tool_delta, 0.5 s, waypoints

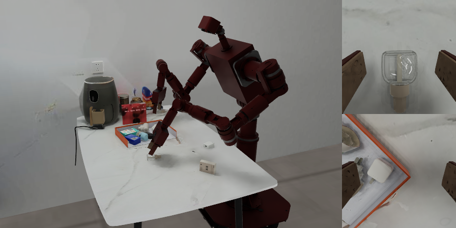R -91 721 2058, -15 99 5, 32 0 95, 74. L -106 782 1596, -49 87 -7, -14 0 99, 64. Camera 841, 0 34 94, 100 0 0

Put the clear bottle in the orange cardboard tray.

R500500500 L481499531500500501501
